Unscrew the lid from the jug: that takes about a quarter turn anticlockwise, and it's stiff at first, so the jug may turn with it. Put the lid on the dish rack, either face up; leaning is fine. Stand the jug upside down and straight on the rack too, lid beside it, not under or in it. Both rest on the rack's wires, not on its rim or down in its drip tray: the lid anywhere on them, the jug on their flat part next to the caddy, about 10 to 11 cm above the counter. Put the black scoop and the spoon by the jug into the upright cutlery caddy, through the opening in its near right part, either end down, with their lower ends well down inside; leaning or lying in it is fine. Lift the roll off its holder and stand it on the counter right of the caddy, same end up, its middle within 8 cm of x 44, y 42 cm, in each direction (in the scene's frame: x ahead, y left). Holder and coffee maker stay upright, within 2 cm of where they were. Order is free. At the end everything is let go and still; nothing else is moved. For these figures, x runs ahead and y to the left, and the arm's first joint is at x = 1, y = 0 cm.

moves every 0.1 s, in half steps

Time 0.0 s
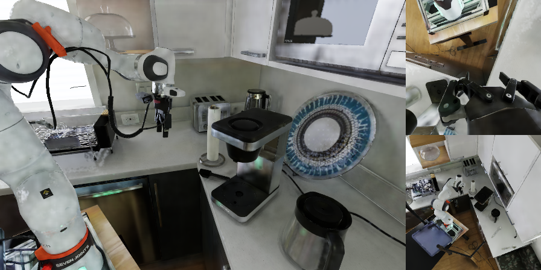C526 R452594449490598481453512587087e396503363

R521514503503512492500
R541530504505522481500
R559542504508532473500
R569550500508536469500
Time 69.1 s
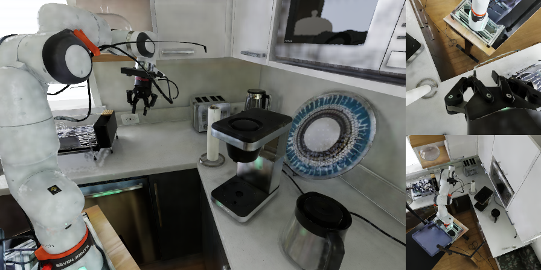C526 R426575466483591463402489516051e404507379

R544520425518484487500
R547522422518486485500
R554524415518488483500
R544522429516490486500
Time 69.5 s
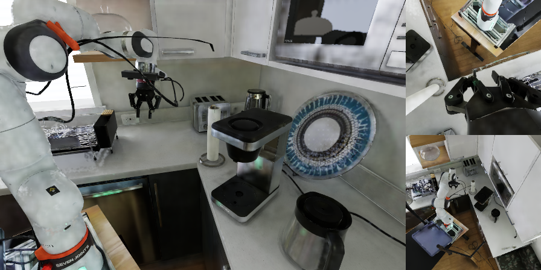C526 R433576458489594467401493512051e399504369

R542520425516496486500
R543522423514500486500
R550524416514504486500
R542522429512502488500
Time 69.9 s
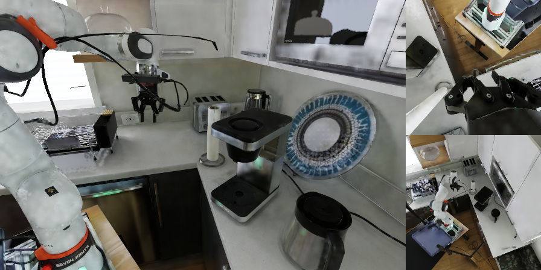C526 R440577448494596471401499515051e393503360

R542522425512508488505
R541522423512514488505
R546522416512518486500
R535520434512514488500
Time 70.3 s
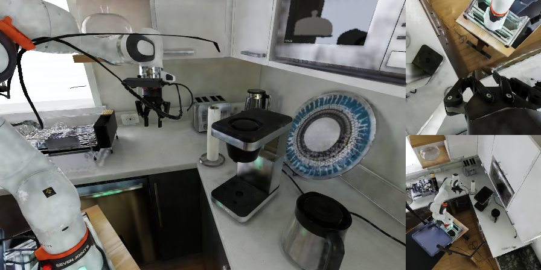C526 R448578438496597475403502523056e388503353

R535520432510522488500
R536520428510528488500
R535520432508528489500
R538522426510532488500
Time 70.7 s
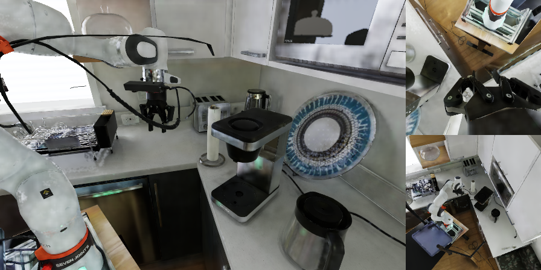C526 R454579427495598478408504539056e384504347

R539522424510536486500
R535522432508532487500
R536522428508534487500
R538522426508536487500
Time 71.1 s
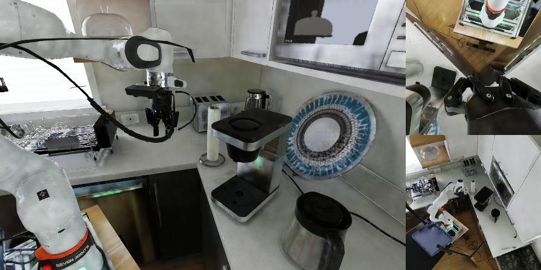C526 R461580416495598481417506555056e380505344

R535520434508532489500
R536520430508534489500
R540520427508538489500
R535520434508532489500
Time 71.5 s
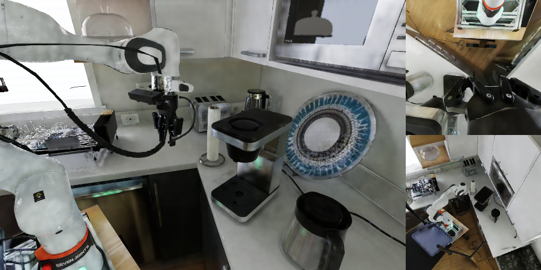C526 R467581406494599485430507571056e377506342

R539522432508534487505
R540522427508536487505
R533520437506532487500
R535520432506534489500
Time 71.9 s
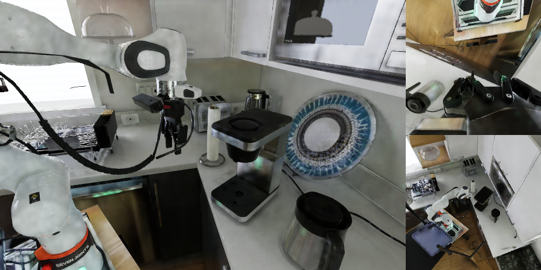C526 R473582395495599488444507583061e374507341

R538520430506536487500
R535520438506532487500
R539520434506534487500
R540520429506536487500
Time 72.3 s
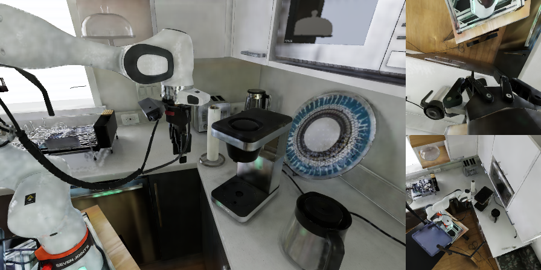C526 R479583386496599490459507591061e373507342

R535520438506532489500
R537520434506534489500
R541520431506536489500
R538520440504532489500
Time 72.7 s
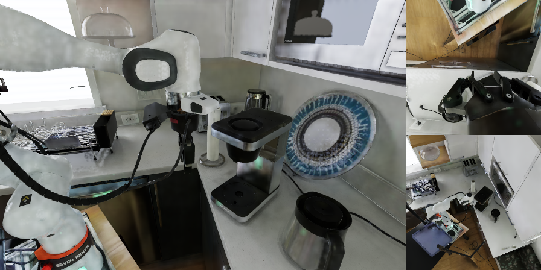C526 R486584374498600494480505598061e372507342

R543522437503534490500
R549524436503536490500
R546524443503532490500
R552524440501534490500
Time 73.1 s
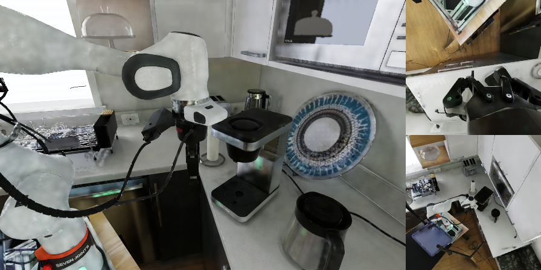C526 R492585364500600496499504600061e374507344

R558522437501538490500
R555520446501534492500
R562518442499534492500
R568518440499536490500
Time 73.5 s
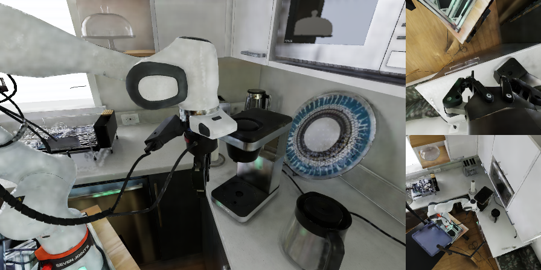C526 R499587355503600497518503598061e377505346

R565516446499532492500
R569520444497534492505
R574520441497536490505
R571518447497534490500
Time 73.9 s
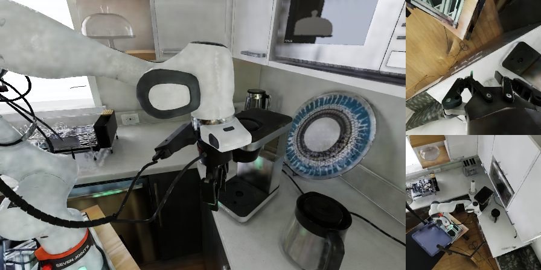C526 R507589346506600495537502593066e384504348

R575520445495534493500
R579520444495536493500
R575520449495534493500
R581522448493534493500
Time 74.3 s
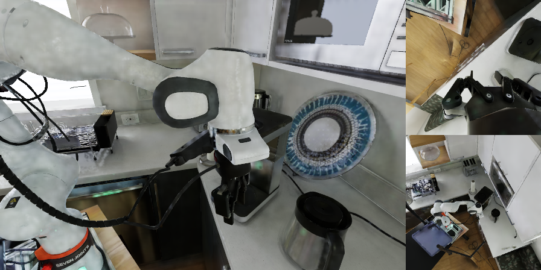C526 R517591338507599493554503584066e394503350

R585524445493536491500
R582522450493532491500
R583522447493534493500
R585522447493536493500
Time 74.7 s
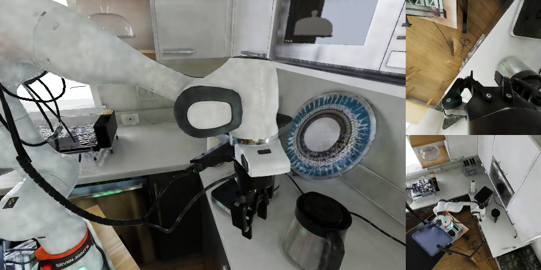C526 R527594331508599488569503573066e404504351

R584522449493534493500
R587524447493534493500
R589524447493534491500
R586522449493532491500
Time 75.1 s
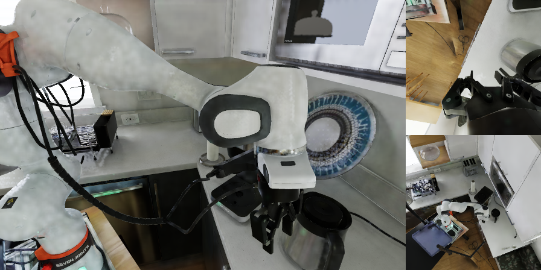C526 R538597323508598483581503558066e416506352

R587522447493534493500
R589522445493536493500
R586522449493534493500
R588524449491536493500
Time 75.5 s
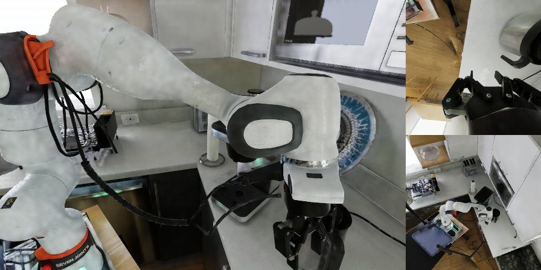C526 R549599316508597478591502542066e428510353

R590526451491538493500
R575522461493532495500
R573526475493538497500
R571528490494544499500
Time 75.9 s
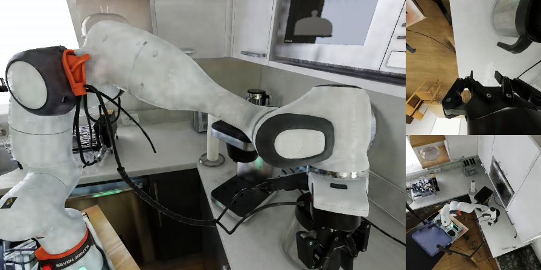C526 R558602310507596474597500526066e438515353

R568528508492546499500
R563528519492542499500
R554526524492536501500
R542522524494530501500
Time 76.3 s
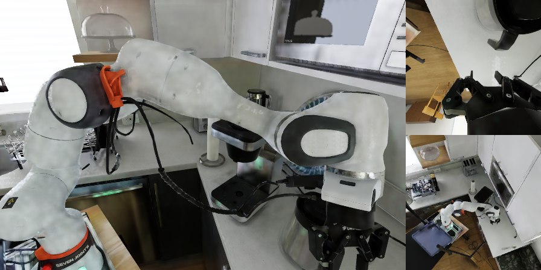C526 R567606313500595469600500501066e449524356

R533516519496524501500
R525512517496520501500
R520510513498516500500
R518510514500514500500
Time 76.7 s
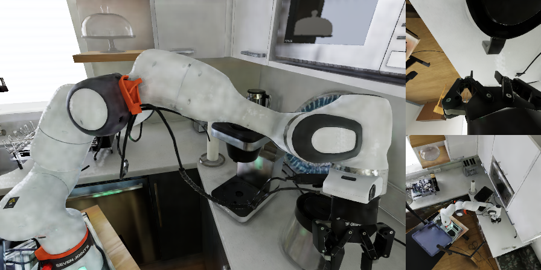C526 R570607315497594466600500490066e455528358

R516512516500514502500
R514514516500514502500
R514512514502510502500
R510512513
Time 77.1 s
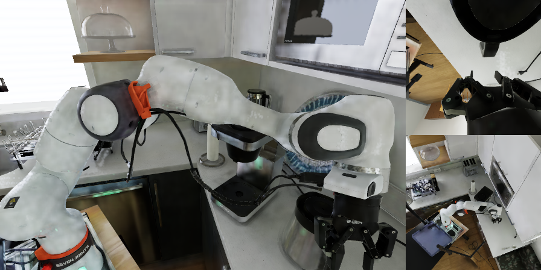C526 R572608316494593464599500484066e457532358

R507510509
R503508508
R501506508
R501506508
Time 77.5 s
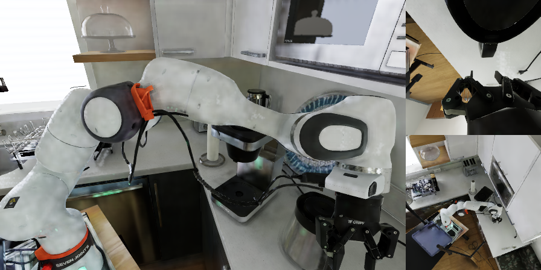C526 R572608316494593464599499483066e458533358

R499508510
R499508510
R499510510
R499510510
R499510510
R499508510
R499508510
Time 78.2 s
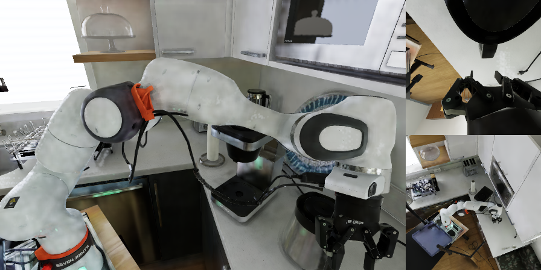C526 R572609317494593465598500483066e458533358

R501506506
R501504506
R501502504
R501502504
R501502504
R501502504
R501504504
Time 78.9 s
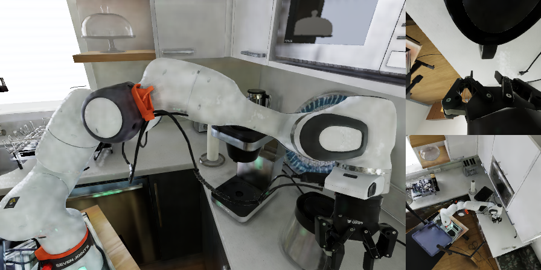C526 R572609317494594465598500482066e458533358

hold
hold
hold
hold
hold
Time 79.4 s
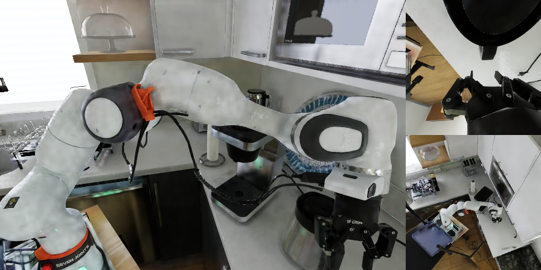C526 R572609318494594466598500482066e458533358

R504506516
R507514531
R508518541
R509520545
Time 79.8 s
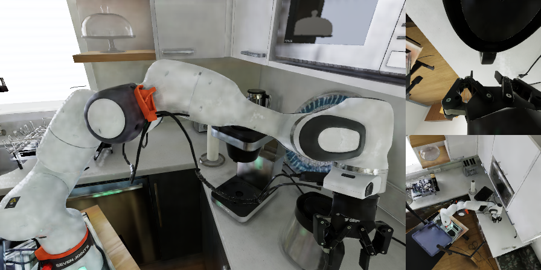C526 R573611321494594467599501484066e459534359

R506518544
R504512530
R503510524
R503508522
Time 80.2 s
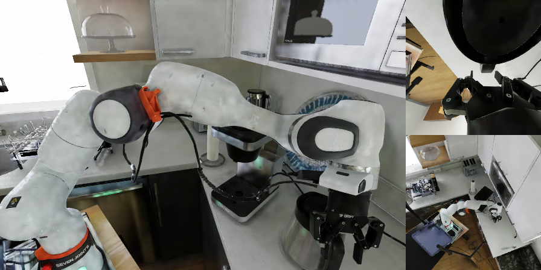C526 R574613325494594466599501485066e460535361

R503508522
R504508526
R504508526
R504508526
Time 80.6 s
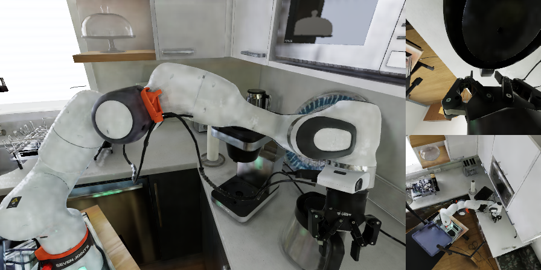C526 R574614327494594466599501485066e460535362

R503506520
R502504514
R501502510
R501502508
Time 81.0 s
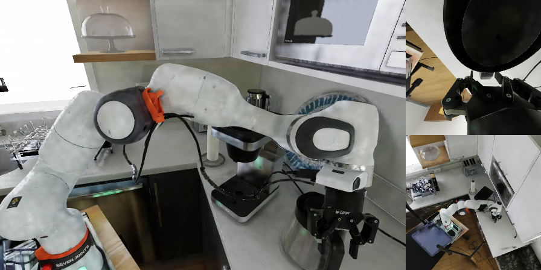C526 R575615328494594466599501485066e460536362

R499500506
R499500504
R499500504
R499500504
R499500504
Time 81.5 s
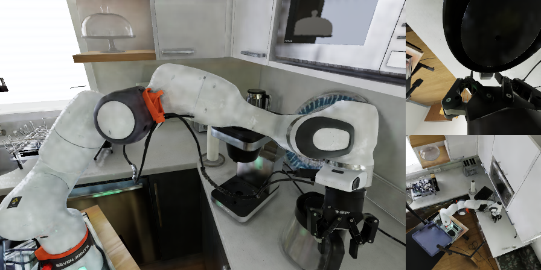C526 R575615329494594466599501484066e460536362

R499500504
hold
hold
hold
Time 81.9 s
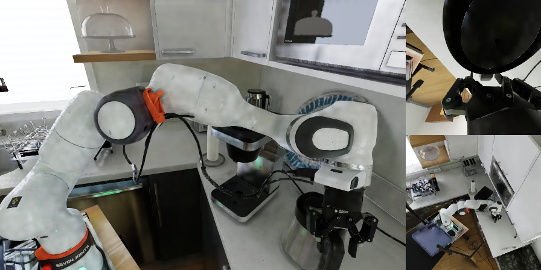C526 R575615330494594467599500483066e460536362

hold
hold
R500498498498498500460
R500498498498498500460
R499498496498498500460
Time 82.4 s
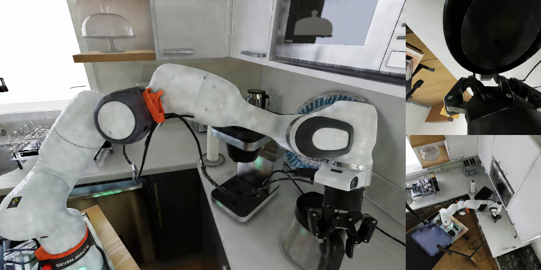C526 R575615330494594467599500483049e460536362

R499498496498498500460
R499498496498498500460
R499498496498498500465
R497498496498498500470
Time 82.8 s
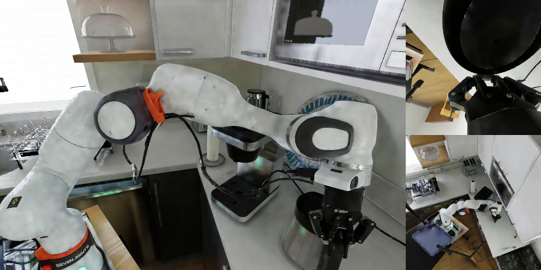C526 R575615330494594467599500483031e460536362

R497498496498498500470
R497498496498498500470
R497498496
R497498496
R497498496
R497498496
R511498494500482500490
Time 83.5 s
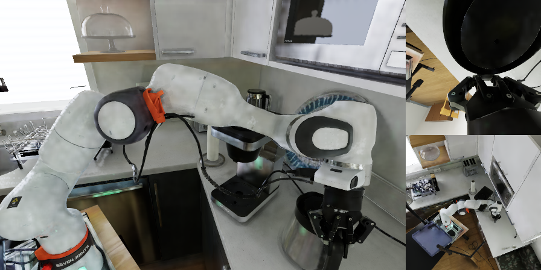C526 R575615330494594466599500483031e460536362

R525498492500466500490
R538500495500452500490
R544500498502446500490
R545500504502442500490
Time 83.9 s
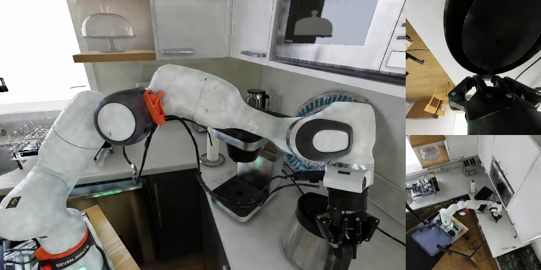C526 R580614328501593464600500505031e460536361

R546500508504440499490
R544500514504440499490
R543500516504440501490
R539502521502440502490
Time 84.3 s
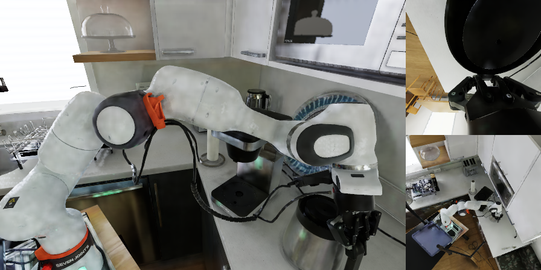C526 R587614329512594467594500533030e461536360

R538502525502440502490
R537502529502440502490
R535504529502440502490
R533504532502440500490
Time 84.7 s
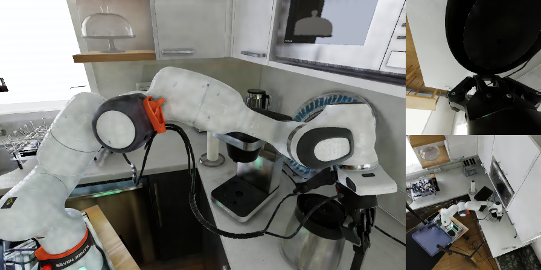C526 R593614333520594471581501559030e461536358

R531504534502440500490
R528504536502442502490
R524504537502442502490
R522504539504442501490
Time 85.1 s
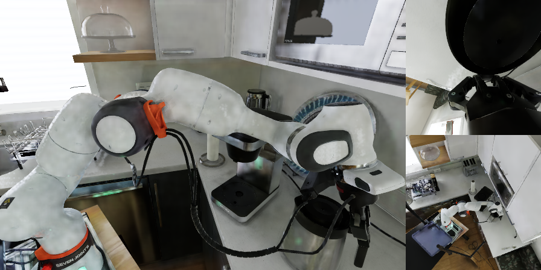C526 R598614338526594476563502577030e461536357

R520506542504440501490
R519506544506440501490
R515506544506442501490
R513506547506442499490
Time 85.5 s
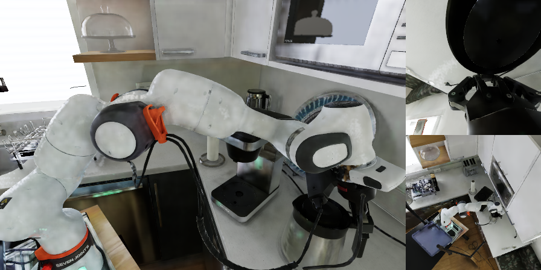C526 R601614345531594486535502594030e461536354

R511506547506442499490
R505506548506442499490
R503506546506442499490
R498506545506444499490
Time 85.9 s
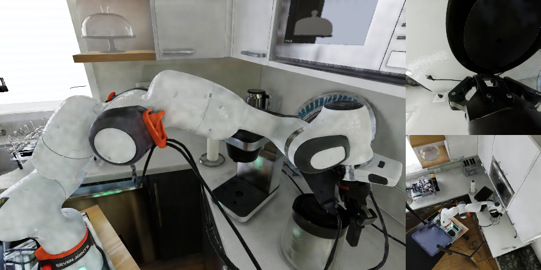C526 R602614351534594495509502600030e461536352

R494506545506444499490
R490506544504444499490
R486504542504442499490
R482504541504442499490
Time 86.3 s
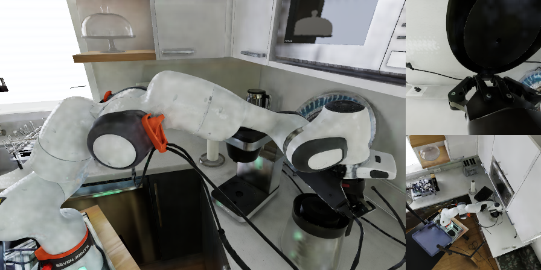C526 R601614359533594505481502598030e461536350

R477504538504444501490
R471506535504444501490
R466506533505444503490
R459506538505444503490
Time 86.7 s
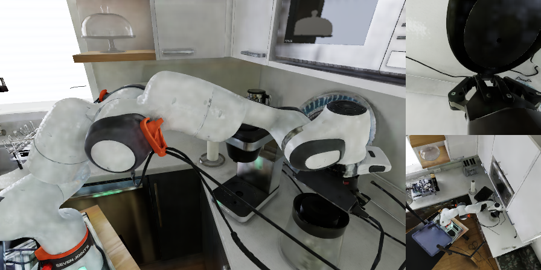C526 R599614367530594516450502587030e460535348

R454506543505444503490
R447504554504444501490
R440504561504444501490
R433504568505444503490
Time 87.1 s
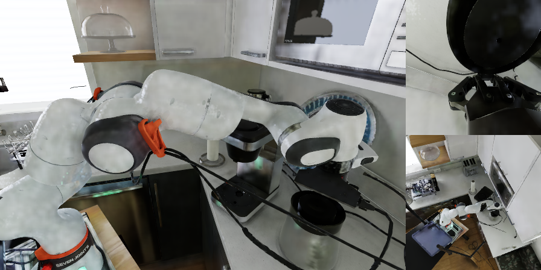C526 R593614376524594523427502568030e459534347

R428506571505446503490
R441506551505462503490
R444504547505466503490
R445506540505468503490
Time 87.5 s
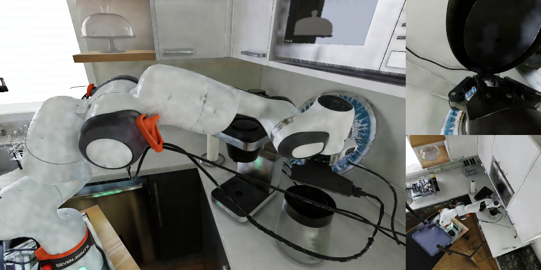C526 R586614386518594528413502550030e457532347

R447506538505468503490
R457504526507478505490
R461504522507482505490
R464504517507484503490
